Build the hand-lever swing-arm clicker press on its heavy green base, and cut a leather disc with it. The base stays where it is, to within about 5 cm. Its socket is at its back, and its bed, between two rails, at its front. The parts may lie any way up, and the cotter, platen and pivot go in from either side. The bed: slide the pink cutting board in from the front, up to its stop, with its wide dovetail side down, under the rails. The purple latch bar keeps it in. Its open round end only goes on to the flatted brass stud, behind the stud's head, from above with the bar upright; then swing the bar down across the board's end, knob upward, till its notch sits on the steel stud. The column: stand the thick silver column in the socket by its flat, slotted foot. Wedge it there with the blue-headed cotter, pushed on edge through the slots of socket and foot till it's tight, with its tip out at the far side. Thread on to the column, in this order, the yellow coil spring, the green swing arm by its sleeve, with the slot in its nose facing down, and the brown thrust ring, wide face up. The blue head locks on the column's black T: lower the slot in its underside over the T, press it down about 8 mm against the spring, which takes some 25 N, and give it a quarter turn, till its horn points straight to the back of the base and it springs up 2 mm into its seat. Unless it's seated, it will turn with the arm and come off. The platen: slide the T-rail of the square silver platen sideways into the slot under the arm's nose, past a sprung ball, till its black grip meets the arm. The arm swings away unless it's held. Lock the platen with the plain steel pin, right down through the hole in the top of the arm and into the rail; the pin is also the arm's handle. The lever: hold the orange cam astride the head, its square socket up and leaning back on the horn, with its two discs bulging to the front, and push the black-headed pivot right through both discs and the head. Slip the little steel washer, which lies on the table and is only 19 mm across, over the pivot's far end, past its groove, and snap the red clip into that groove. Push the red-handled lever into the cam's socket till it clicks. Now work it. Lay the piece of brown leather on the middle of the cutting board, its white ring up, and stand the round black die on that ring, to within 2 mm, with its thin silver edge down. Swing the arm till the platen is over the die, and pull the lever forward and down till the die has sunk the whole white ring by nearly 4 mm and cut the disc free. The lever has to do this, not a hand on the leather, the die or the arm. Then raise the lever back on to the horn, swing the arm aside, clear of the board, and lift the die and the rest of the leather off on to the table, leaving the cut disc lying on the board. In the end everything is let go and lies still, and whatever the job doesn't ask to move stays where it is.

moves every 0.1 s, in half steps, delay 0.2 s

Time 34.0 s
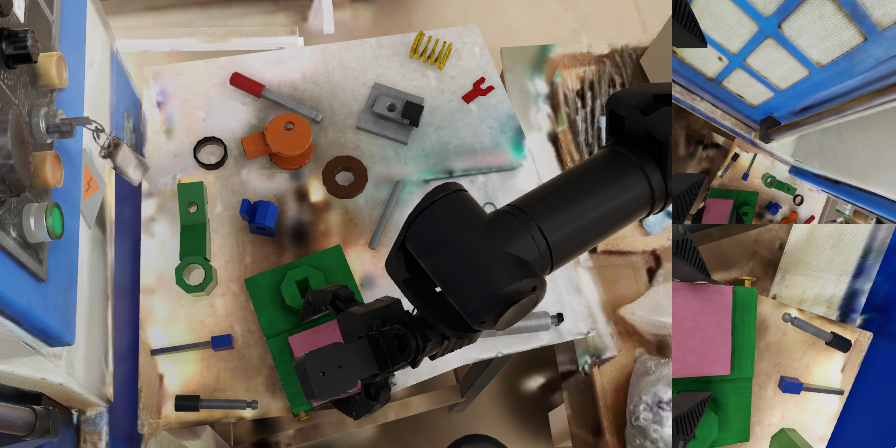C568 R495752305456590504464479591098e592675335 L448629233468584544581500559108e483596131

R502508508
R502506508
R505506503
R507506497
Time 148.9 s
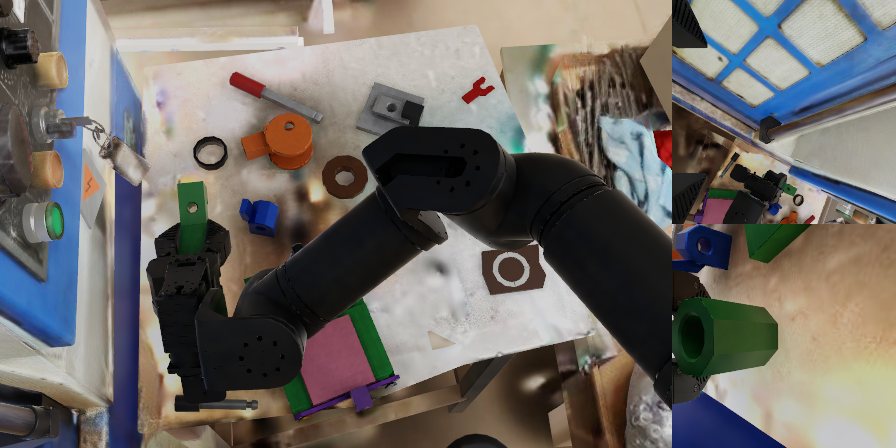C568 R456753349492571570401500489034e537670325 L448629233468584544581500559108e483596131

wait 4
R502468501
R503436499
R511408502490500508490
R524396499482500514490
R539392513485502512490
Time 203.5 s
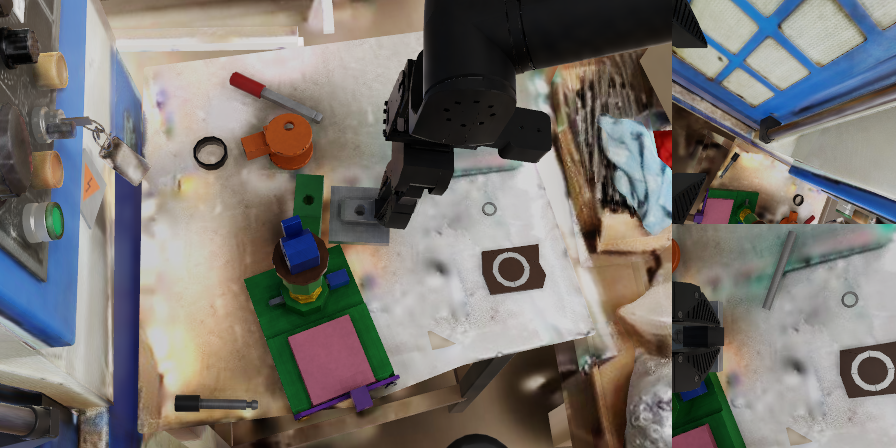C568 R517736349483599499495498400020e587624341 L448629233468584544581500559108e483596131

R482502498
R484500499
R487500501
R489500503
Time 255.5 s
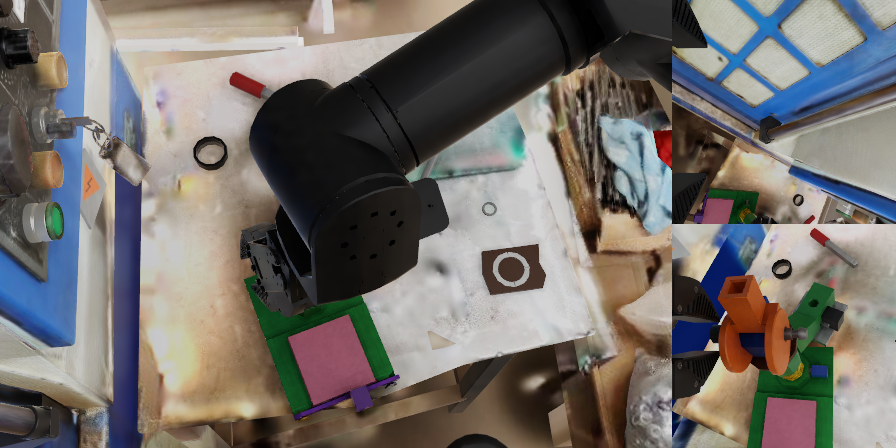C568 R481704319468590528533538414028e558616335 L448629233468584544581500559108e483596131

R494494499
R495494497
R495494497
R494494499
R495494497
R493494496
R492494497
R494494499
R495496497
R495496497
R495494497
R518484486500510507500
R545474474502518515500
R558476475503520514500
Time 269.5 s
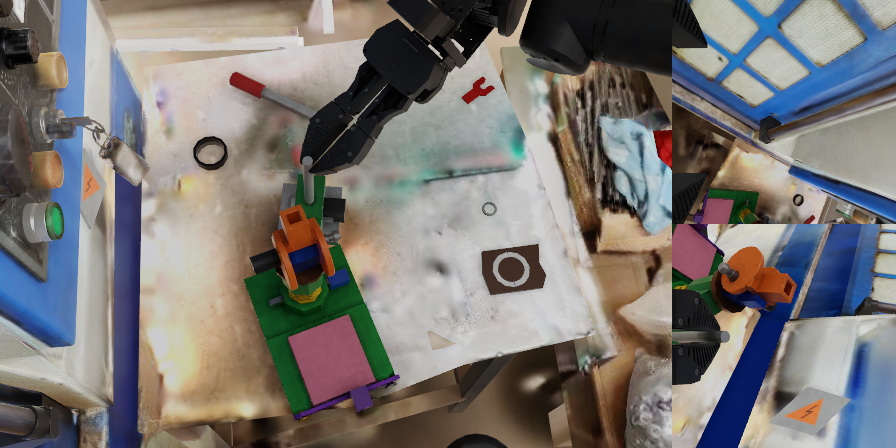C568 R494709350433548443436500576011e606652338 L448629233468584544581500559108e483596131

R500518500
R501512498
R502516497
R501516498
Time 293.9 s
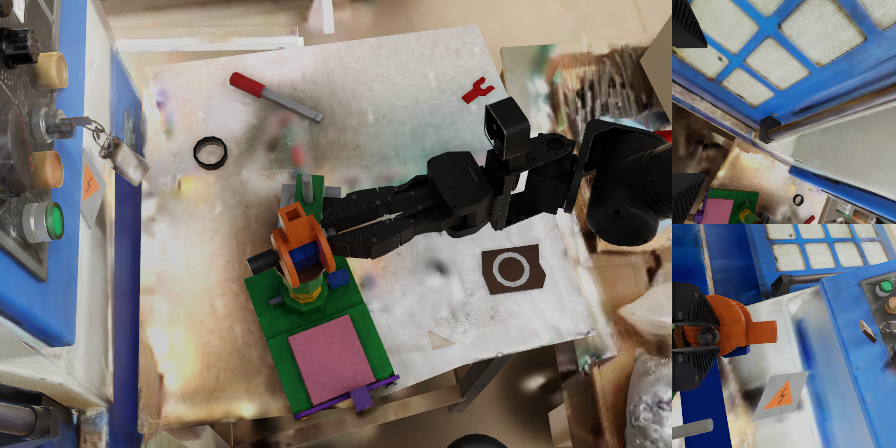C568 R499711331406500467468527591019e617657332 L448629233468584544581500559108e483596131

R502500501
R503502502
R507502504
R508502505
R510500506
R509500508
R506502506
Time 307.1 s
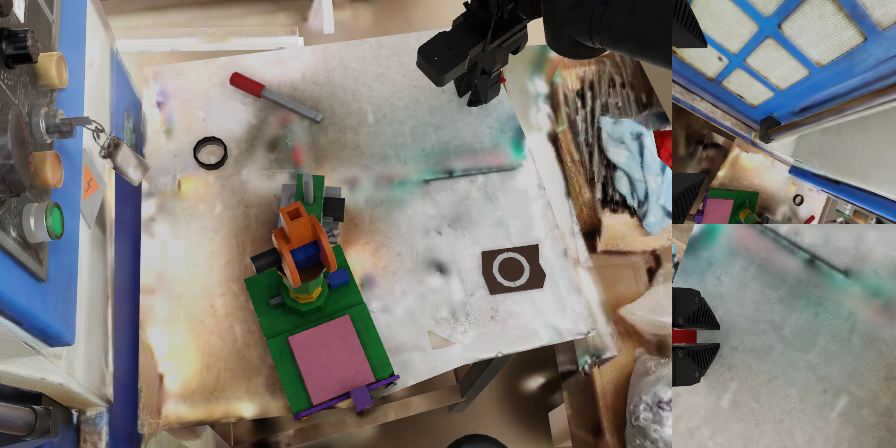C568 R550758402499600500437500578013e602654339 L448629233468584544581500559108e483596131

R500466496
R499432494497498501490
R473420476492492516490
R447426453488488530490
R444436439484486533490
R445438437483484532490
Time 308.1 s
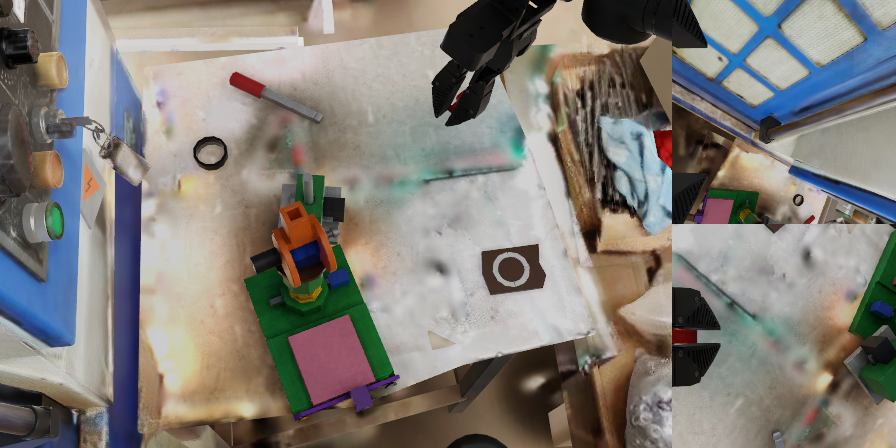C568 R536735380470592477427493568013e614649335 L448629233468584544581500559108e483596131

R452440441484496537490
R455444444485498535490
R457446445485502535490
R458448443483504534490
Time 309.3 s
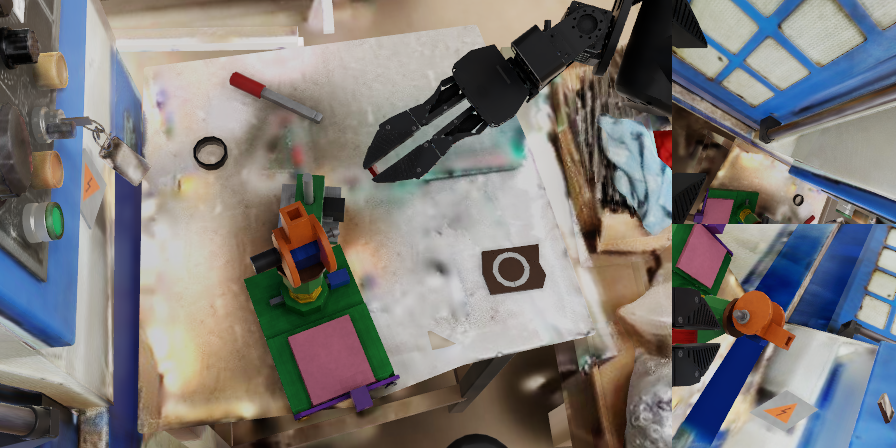C568 R510703345418532453445476580013e623649329 L448629233468584544581500559108e483596131

R485486472483504513490
R485494474483504508490
R482490477479508511490
R484494473480506509490
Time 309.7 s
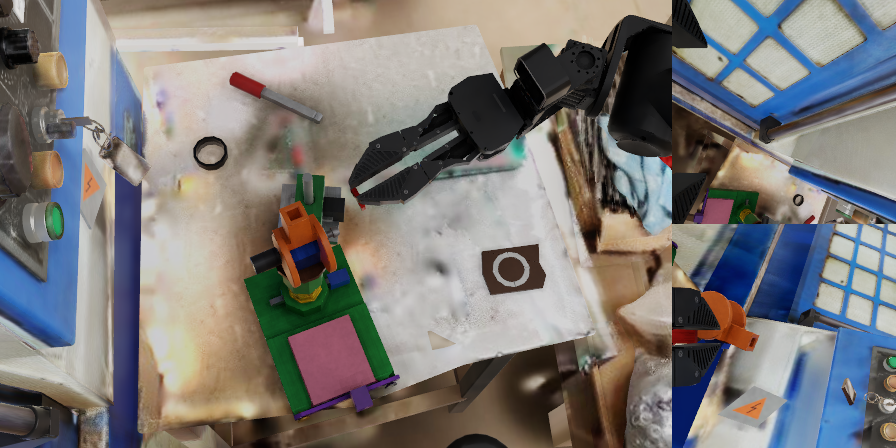C568 R506699339413515454452483586013e623651329 L448629233468584544581500559108e483596131

R490496482487502506490
R491496487488502504490
R491498487488504504490
R490500486489504503490
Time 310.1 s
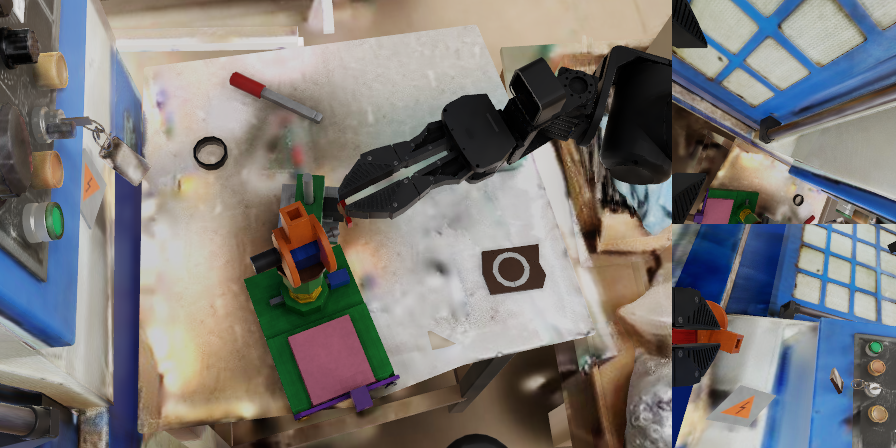C568 R503698335410506456455491589013e622652329 L448629233468584544581500559108e483596131

R491500487489504503490
R490498489489504503490
R491500487489504503490
R494498491493502503490
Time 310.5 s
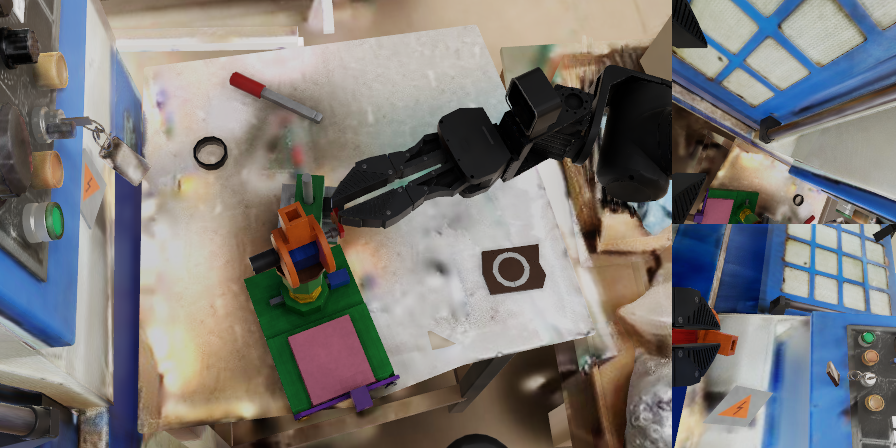C568 R501698332409501459459498591013e621653330 L448629233468584544581500559108e483596131

R498498496
hold
hold
hold
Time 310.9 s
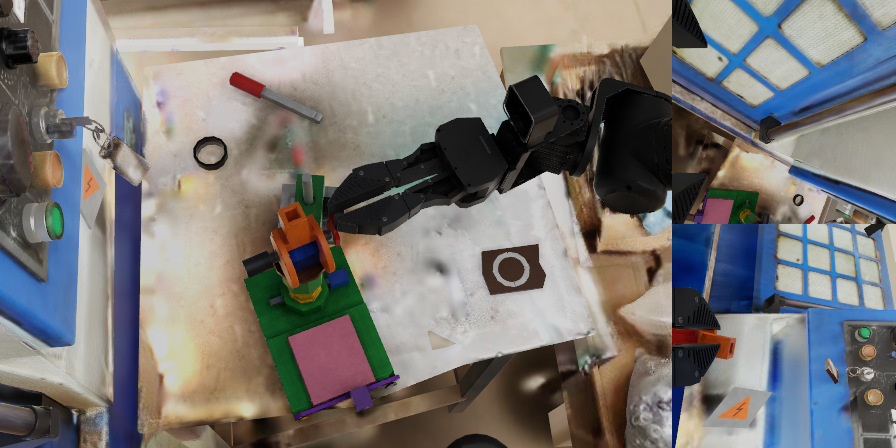C568 R501698331409499460460500591013e622653329 L448629233468584544581500559108e483596131

R518500509
R536504518501500498490
R542528524509500482490
R536542522516498470490
R527532521521496471490
R521526523523496472490
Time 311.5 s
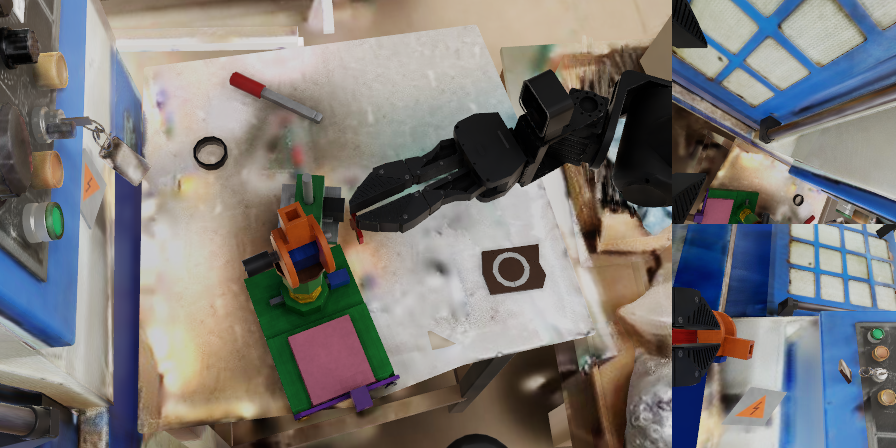C568 R509704334410512458458502591013e625651327 L448629233468584544581500559108e483596131

R521528520521498471490
R519526522521498471490
R519528522521496471490
R519528522523496472490
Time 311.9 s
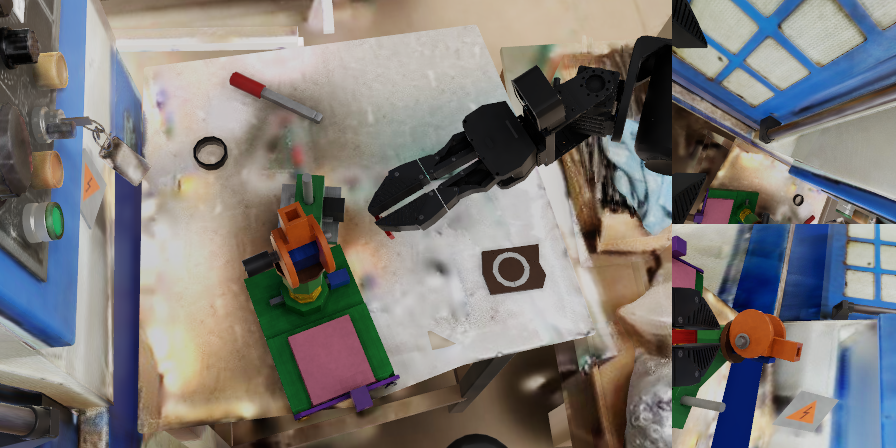C568 R514714337417538459456500590013e630646323 L448629233468584544581500559108e483596131

R521528520521496471490
R519528522521496471490
R519528522520496472490
R519528519520496472490
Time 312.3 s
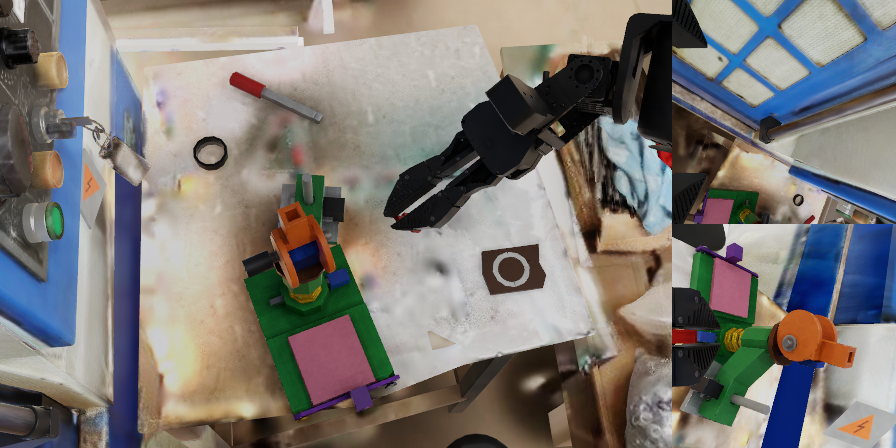C568 R520723340431562464452498588013e632644322 L448629233468584544581500559108e483596131

R519530519521496471490
R517530518521496471490
R517530518521494471490
R517530518521494471490
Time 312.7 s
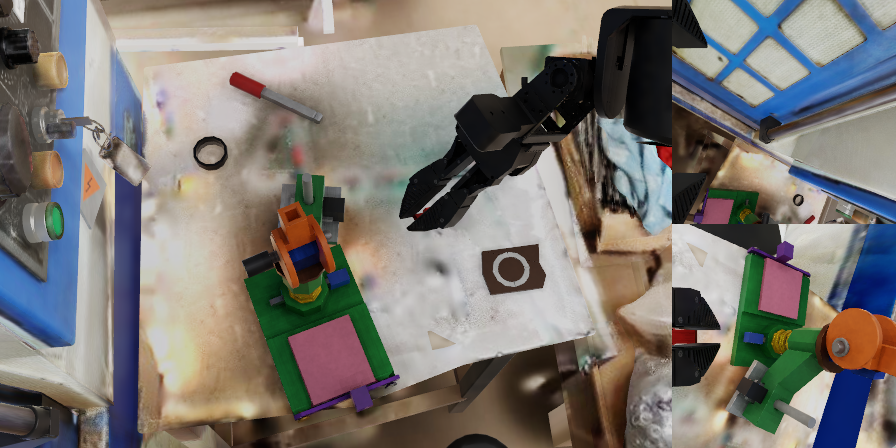C568 R526732343448581472450498587013e630644323 L448629233468584544581500559108e483596131

R514530518521496471490
R515530517519496469490
R515530517518494471490
R515532517520494472490
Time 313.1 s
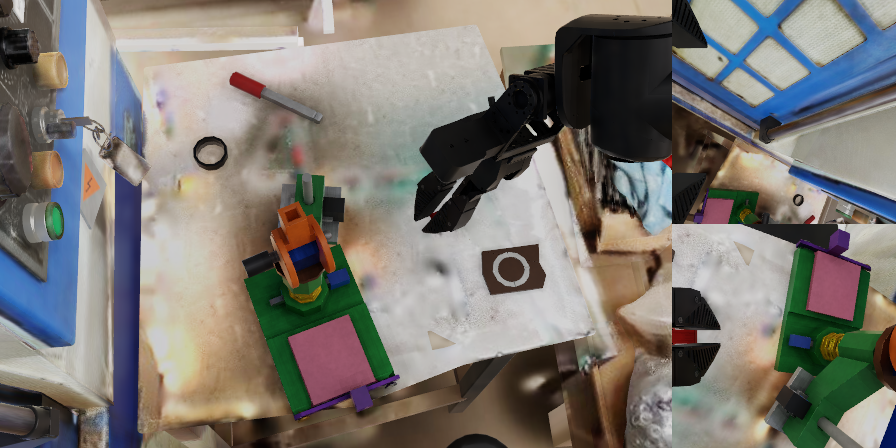C568 R531740347471594483447499585013e625646327 L448629233468584544581500559108e483596131

R518536516519496469490
R517536511516496470490
R511524502509496482490
R504524498504498493490e487522506
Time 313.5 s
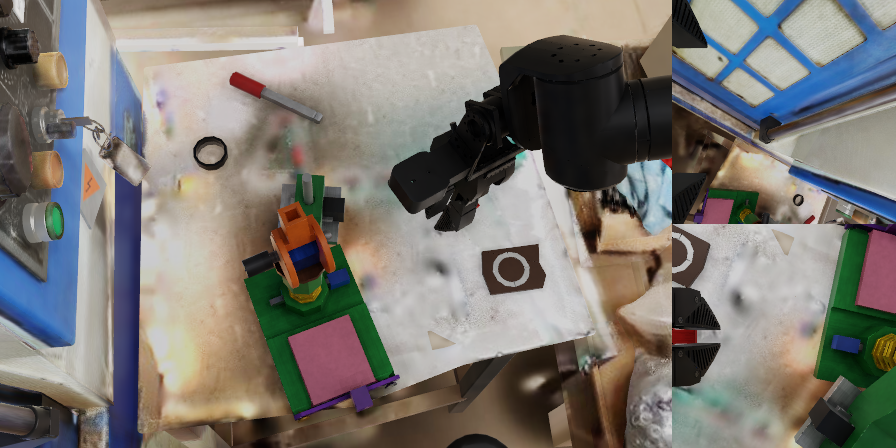C568 R536748351492600496445499583013e618650332 L448629233468584544581500559108e483596131

R505526503503500495490e492522502
R503526502501500494490
R502518508
R499512509504500498490
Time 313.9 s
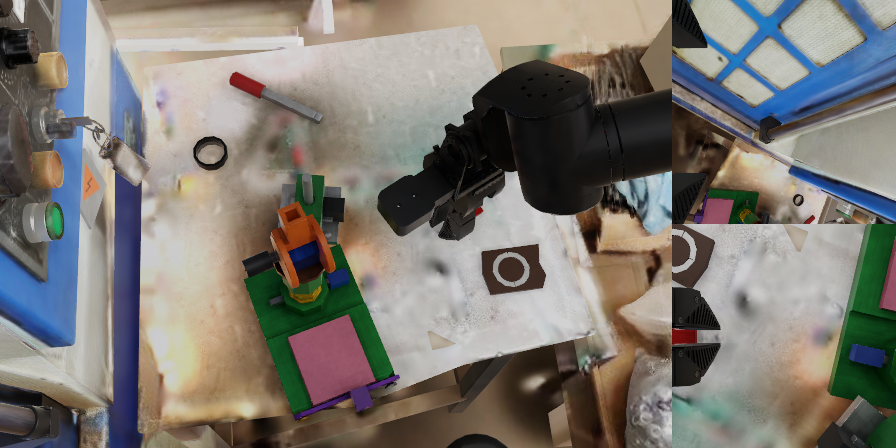C568 R537753350498600497443501582013e614654334 L448629233468584544581500559108e483596131

R500512507
R501512503
R504512505
R502514504
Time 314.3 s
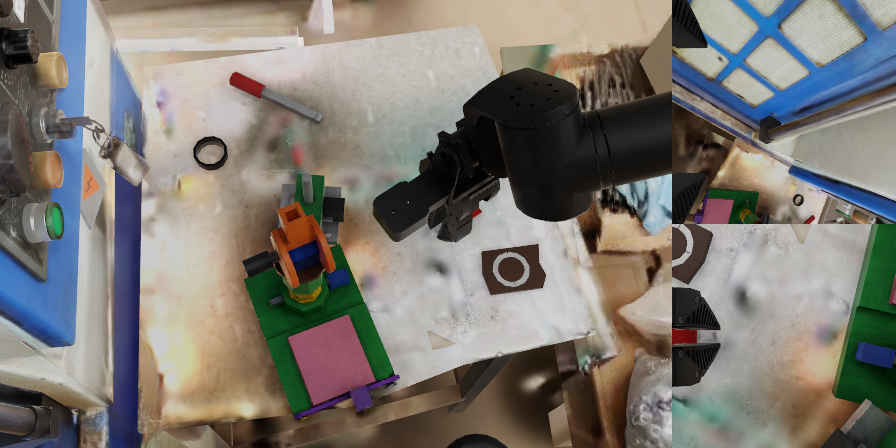C568 R537755350499600499443501582013e612655335 L448629233468584544581500559108e483596131

R501512503
R502506501
hold
hold
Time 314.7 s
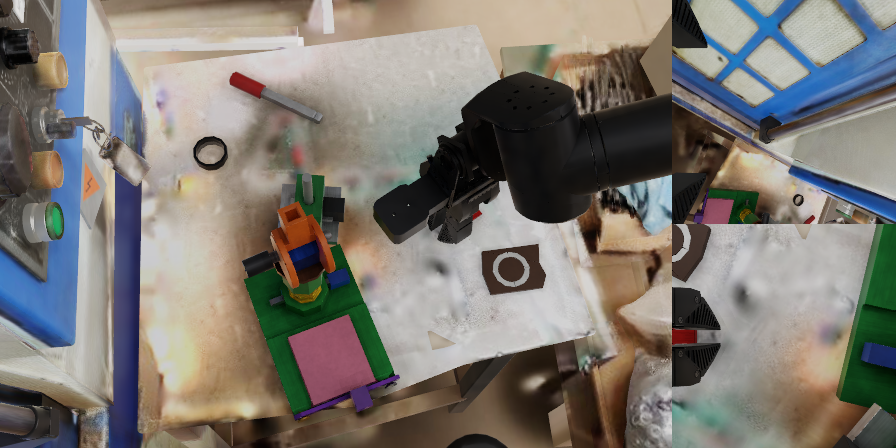C568 R537757351499600499443500582013e612656335 L448629233468584544581500559108e483596131

hold
R501504503
R501506503
R500504500501500498516
R500504500501500498516
R500502500500500500514
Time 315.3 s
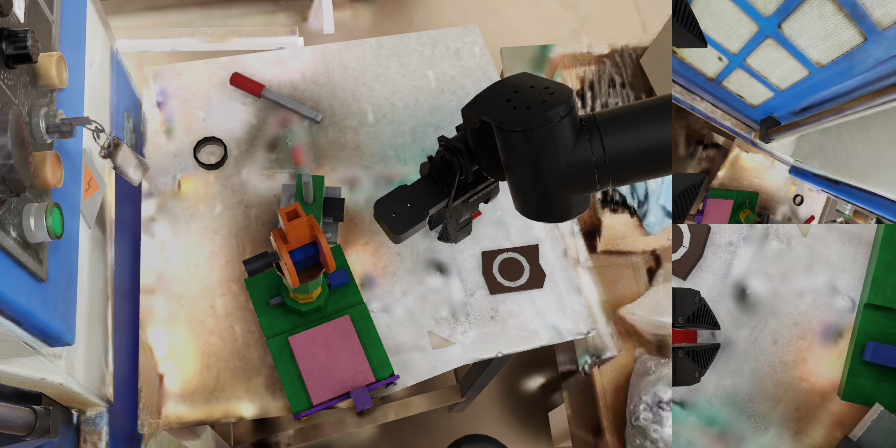C568 R537758351499600499444500583014e612656335 L448629233468584544581500559108e483596131

R499502502500500500506
hold
hold
hold
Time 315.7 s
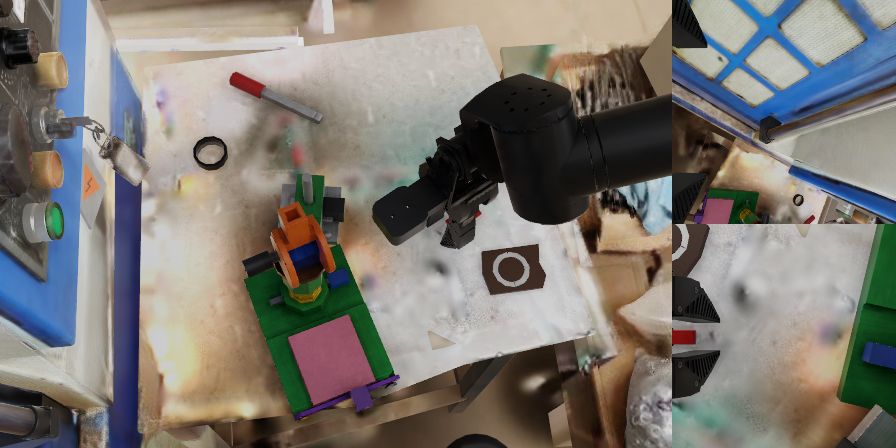C568 R537758351500600499443500582027e612656335 L448629233468584544581500559108e483596131

hold
R501500503
R501498503
R496464500498500503500
R490432496496502510500
R472432499491502525500
R463448496486502534500
R469460500484506533500
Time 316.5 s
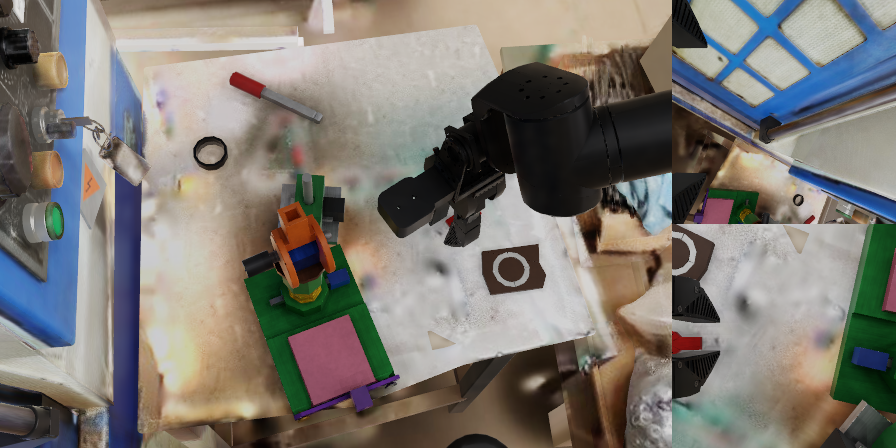C568 R535750348492599493443501582027e616652333 L448629233468584544581500559108e483596131

R471462498484506533500
R471462498484506533500
R471464498484506533500
R474468496484506533500
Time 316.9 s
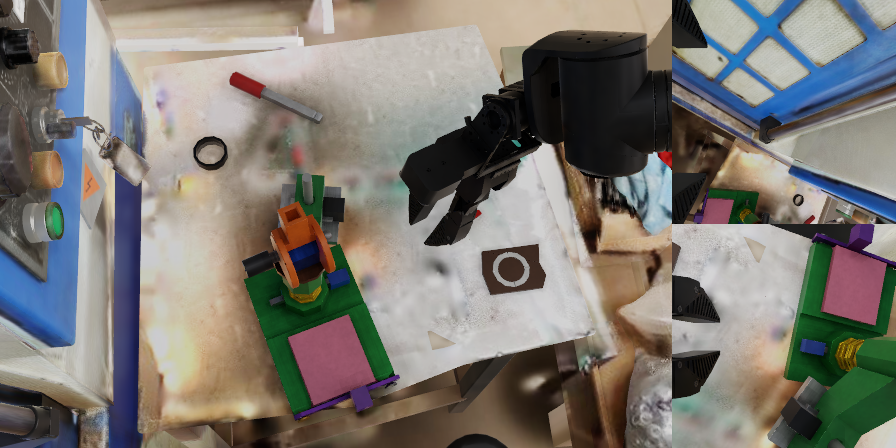C568 R528742345467593481446498584027e624646328 L448629233468584544581500559108e483596131

R479472492484504530500
R479472489482504529500
R476472490481506531500
R478474491483506532500
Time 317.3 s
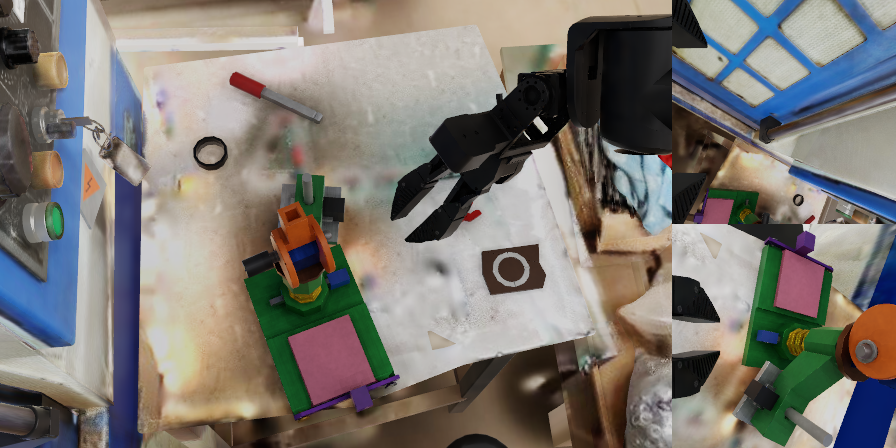C568 R521734342446579471449496586027e628644326 L448629233468584544581500559108e483596131

R478476491484504530500
R479476489482504529500
R475474487481504531500
R475476487481504531500
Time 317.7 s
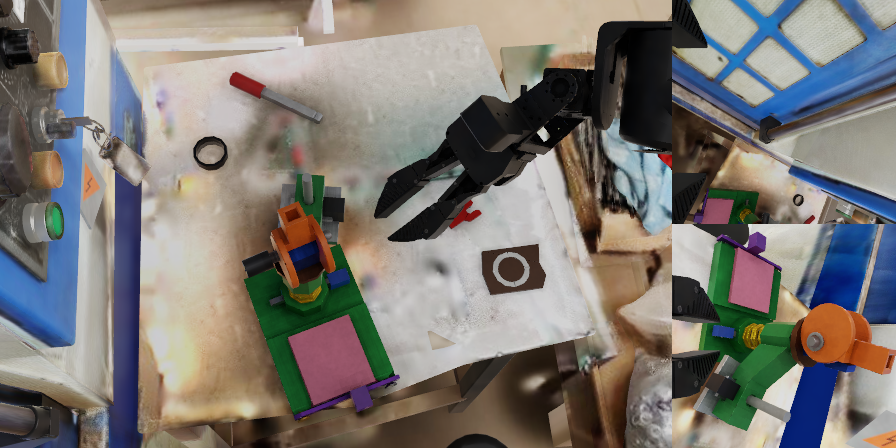C568 R515727340428559463452496588027e628646326 L448629233468584544581500559108e483596131

R475476484481504531500
R475478484481504531500
R475478484481502531500
R475478484482502529500
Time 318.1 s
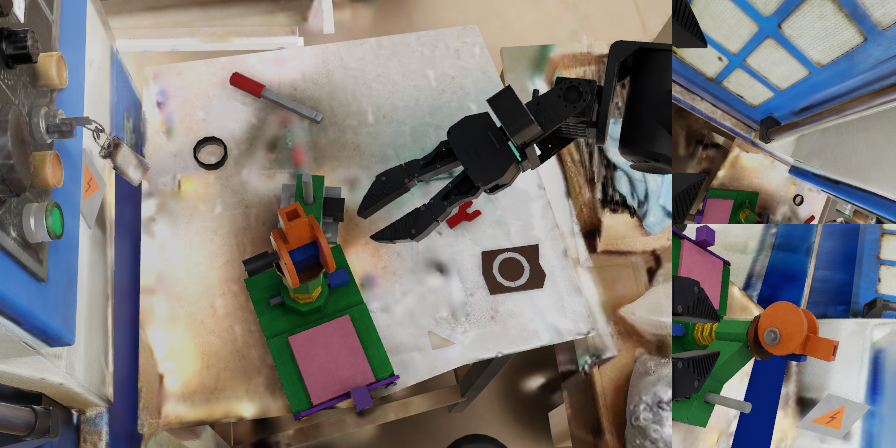C568 R509720337415534459456497590027e624651328 L448629233468584544581500559108e483596131

R473476483481502531500
R474476481481502531500
R475478480481502531500
R485490486489502517500e486538496
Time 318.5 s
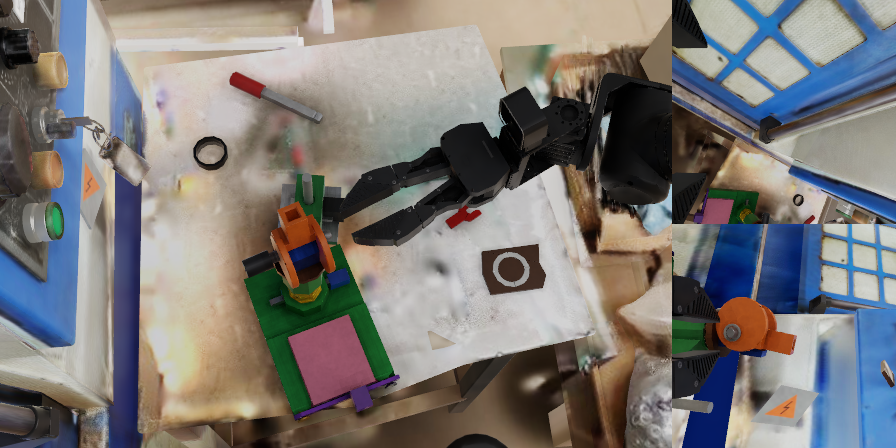C568 R504713334409507459458499591027e619659330 L448629233468584544581500559108e483596131

R495506492e501518494
R498496503
R498494503
R498494503
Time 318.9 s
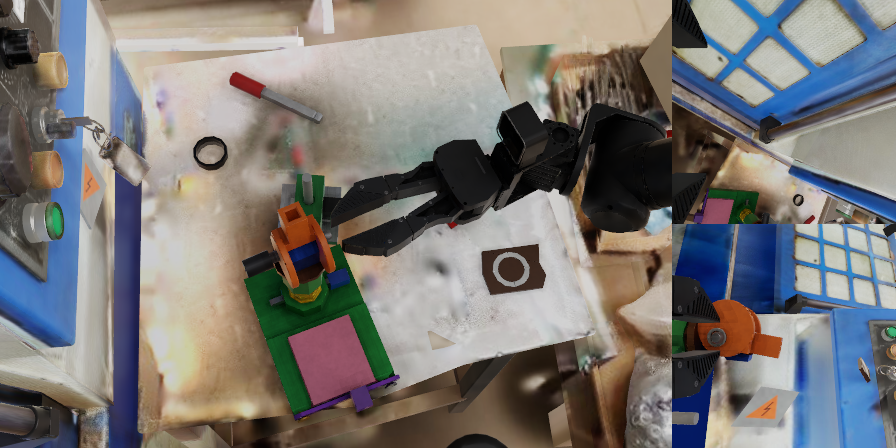C568 R502712332409499459459501591027e616664330 L448629233468584544581500559108e483596131

R496494502
R496494502
R496494502
R496494502
R496494502
R499496502
hold
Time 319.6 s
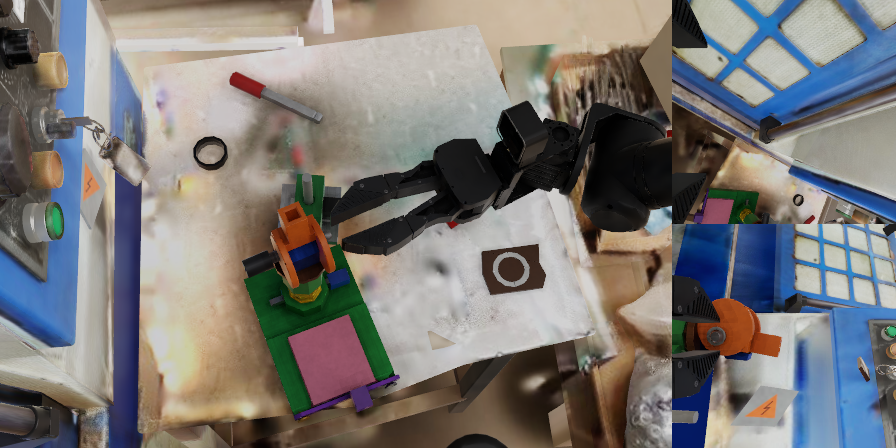C568 R502712333409499459459501591027e616664330 L448629233468584544581500559108e483596131

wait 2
R493498496
R486498492
R483498489
R482496491
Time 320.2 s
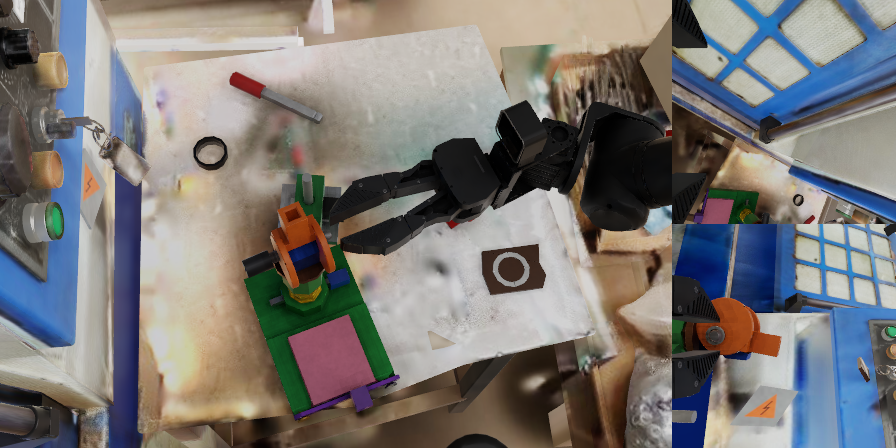C568 R501712332409499459459501591028e616664330 L448629233468584544581500559108e483596131

R485496493
R490496496
R494496499
R496496500
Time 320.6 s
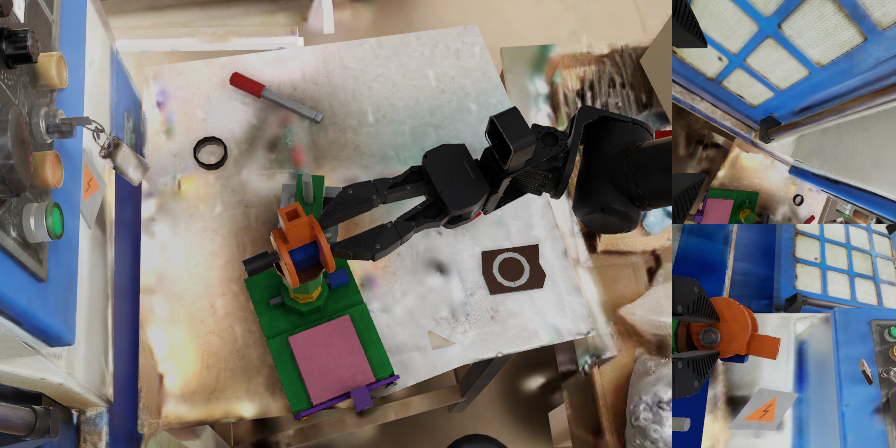C568 R499712331409499459459501591028e615665331 L448629233468584544581500559108e483596131

hold
hold
hold
R500500500500500500473
R500500500500500500473
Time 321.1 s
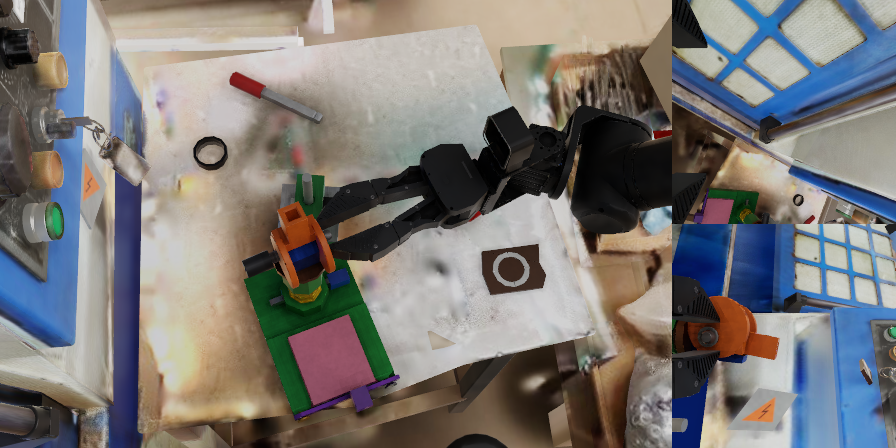C568 R498712331409499459459500591028e615665331 L448629233468584544581500559108e483596131

R500500500500500500482
R500500500500500500482
R500500500500500500482
R502500501
R505498503
R510498504
R511498505
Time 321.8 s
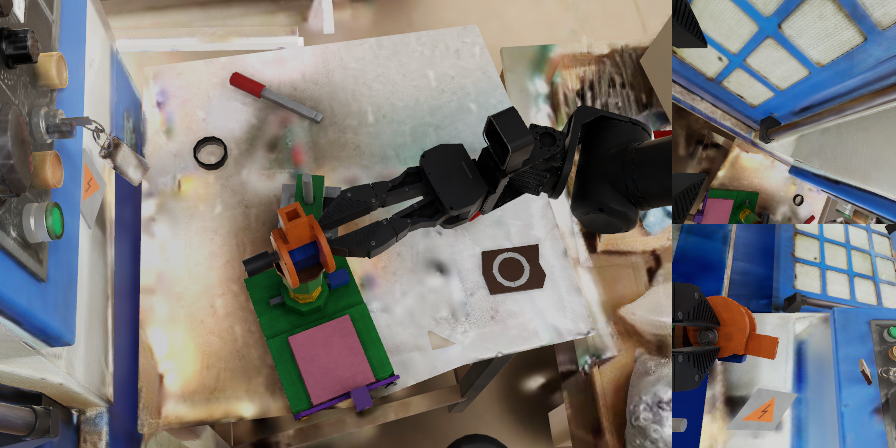C568 R498711331409499459459500591019e615665331 L448629233468584544581500559108e483596131

R511500505
R511502505
R508504503
R505504503
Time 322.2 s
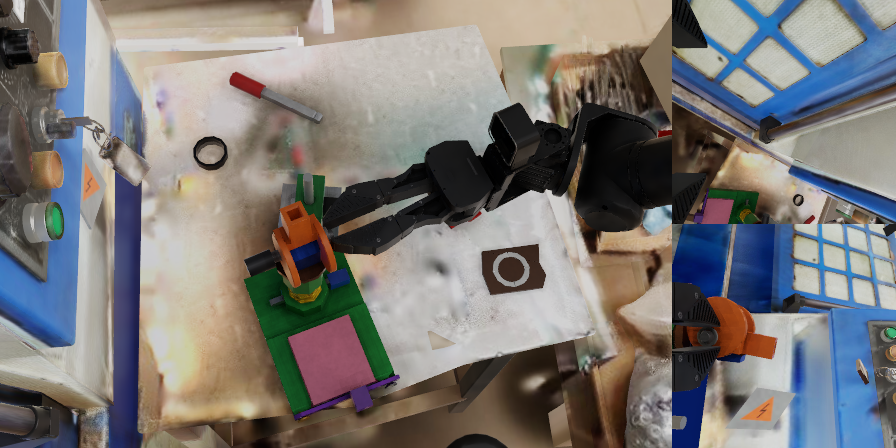C568 R500711331409498459459500591019e616664330 L448629233468584544581500559108e483596131

R503502502
R502502501
R500500500
R498500499
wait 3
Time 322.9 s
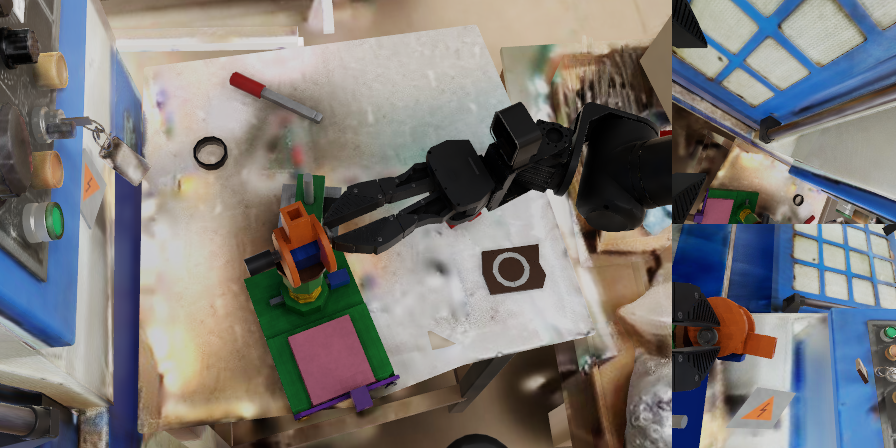C568 R500711331409498459459500591019e616664330 L448629233468584544581500559108e483596131

hold
R498500499
R497500498
R495500497
R493500496
R495504497
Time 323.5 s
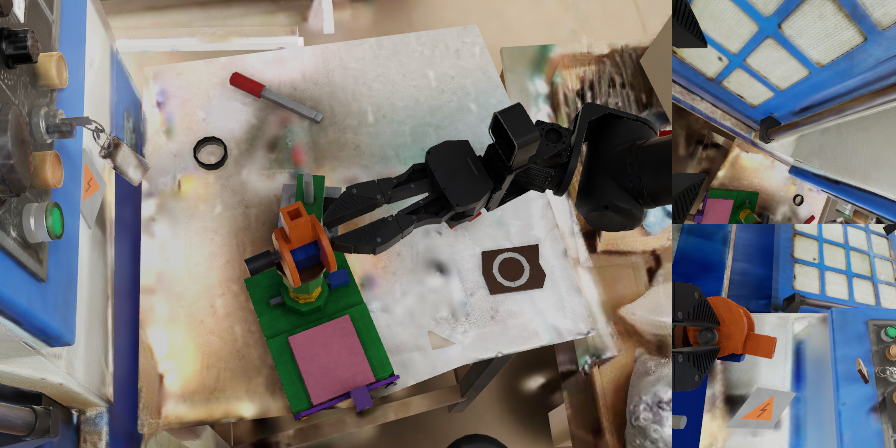C568 R499711331409499459459500591019e616664330 L448629233468584544581500559108e483596131

R497506498
R500506500
R502504501
R504504500
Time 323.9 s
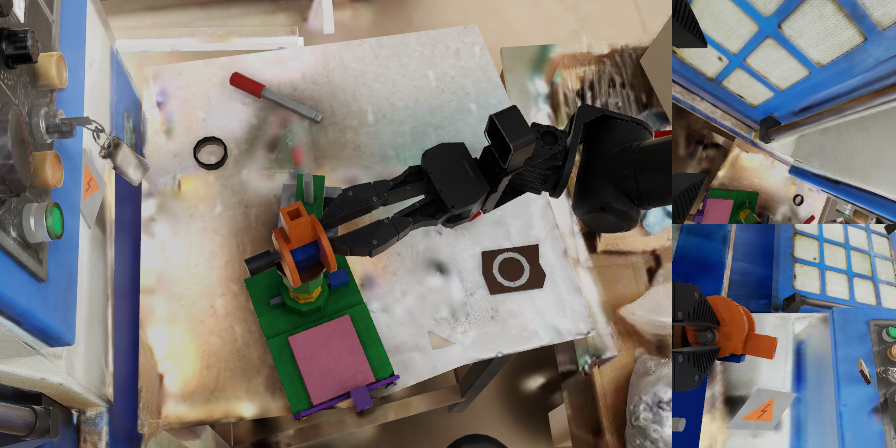C568 R498711331409498459459500591019e615665331 L448629233468584544581500559108e483596131

R508502503
R510504504
R510504506
R511504505
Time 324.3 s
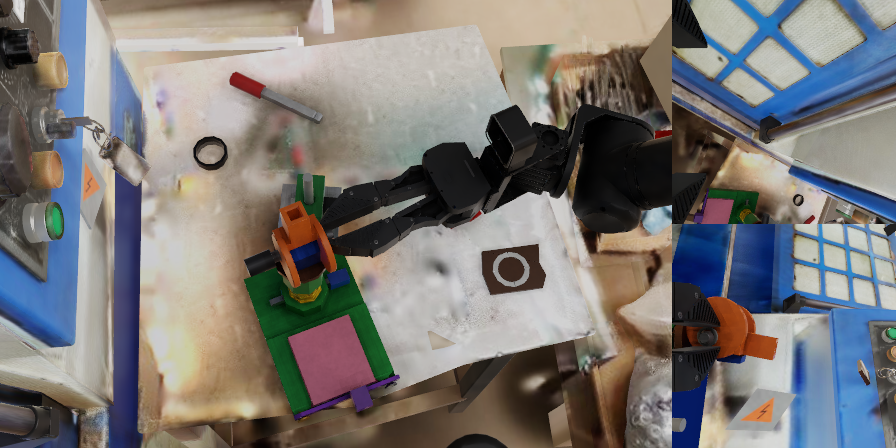C568 R499711331409498459459500591019e616665331 L448629233468584544581500559108e483596131

R511504505
R508506503
R504506500
R503504499
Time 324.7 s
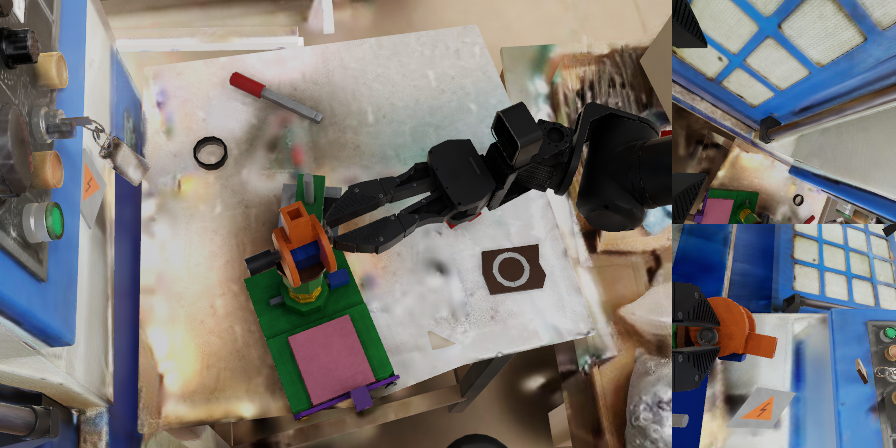C568 R500711332409498459459500591019e616664330 L448629233468584544581500559108e483596131

R500502500
R500500500
R498498499
hold
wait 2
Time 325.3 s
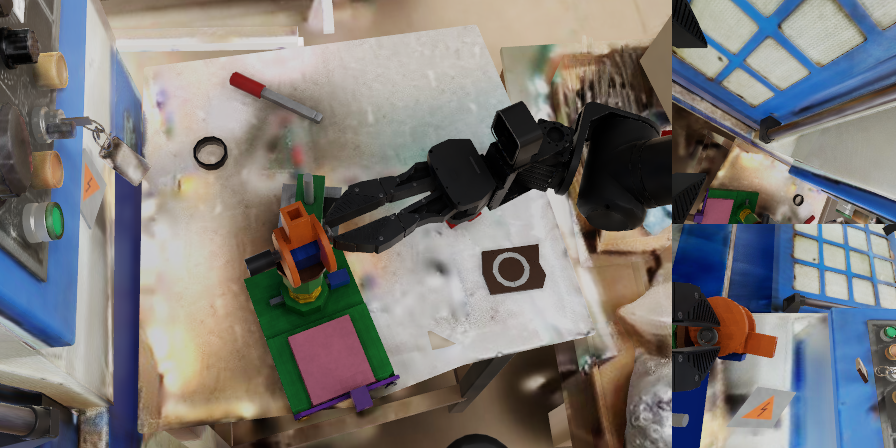C568 R500711332409498459459500591019e616664330 L448629233468584544581500559108e483596131

hold
R497500498
R495500497
R493500496
R492500495
R493500496
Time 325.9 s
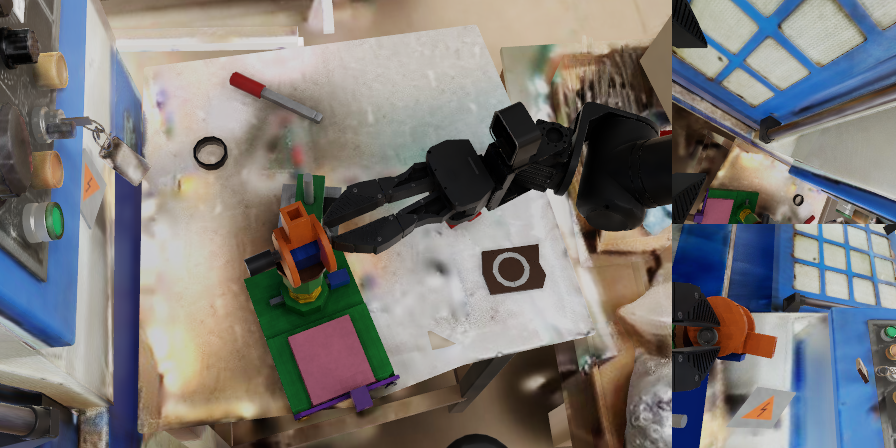C568 R499711331409499459459500591019e616664330 L448629233468584544581500559108e483596131

R497500498
R498496499
R500494500
R499494502
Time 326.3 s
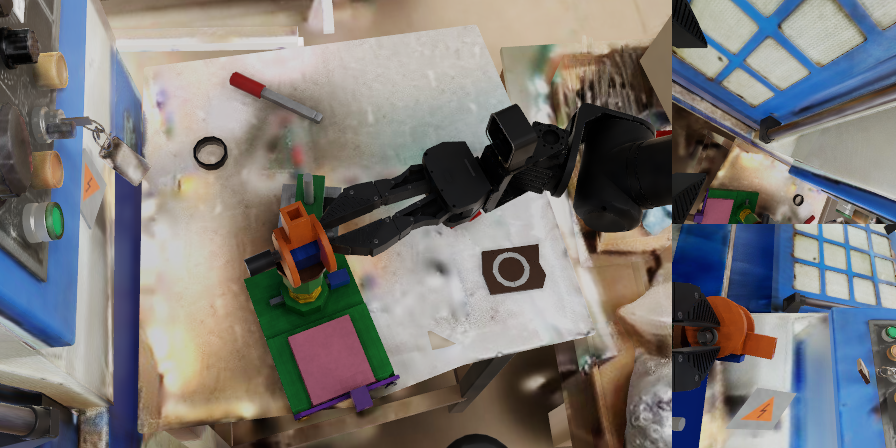C568 R499711331409499459459501591019e616664331 L448629233468584544581500559108e483596131

hold
hold
hold
hold
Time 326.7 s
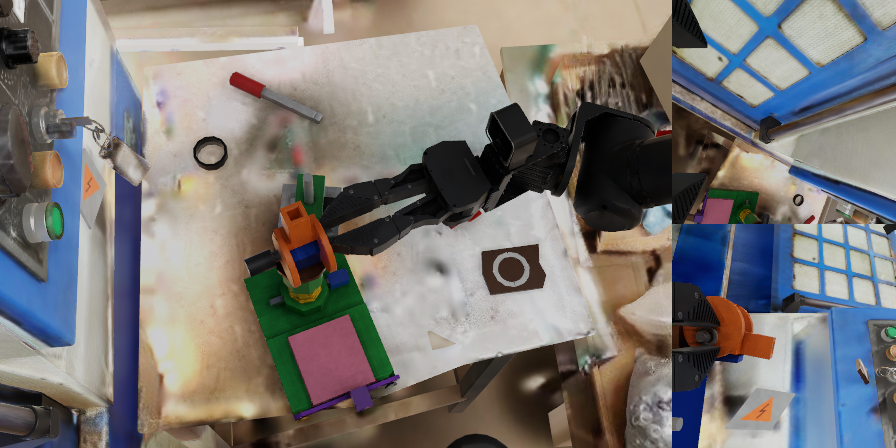C568 R499710331409499459459500591019e616664331 L448629233468584544581500559108e483596131

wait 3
R504500500
R508500503
R510500504
R510502504
R511502505
R510502506
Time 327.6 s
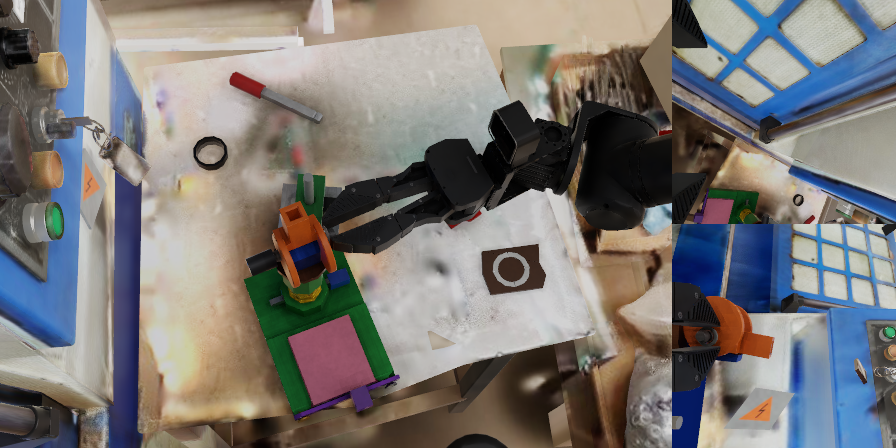C568 R500710331409498459459501591019e616663330 L448629233468584544581500559108e483596131

R508502505
R505502503
R502504501
R500506500
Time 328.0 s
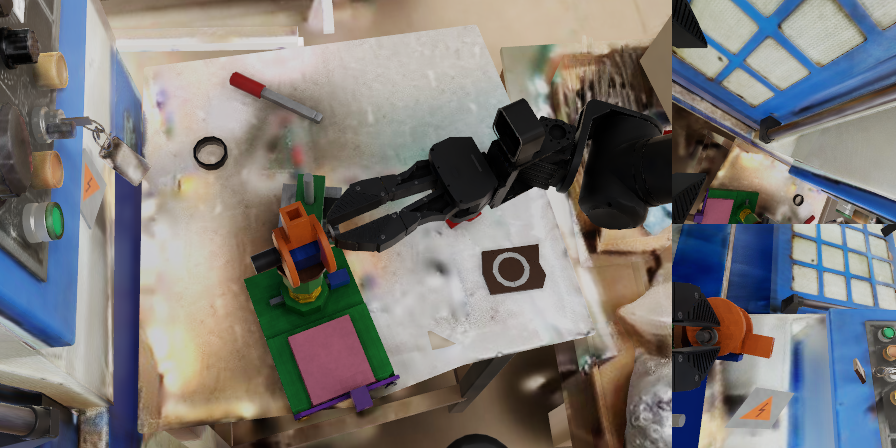C568 R501710332409498459459500591019e616663330 L448629233468584544581500559108e483596131

R500508500
R498508499
R500508500
R501506498
R503506499
R503506499
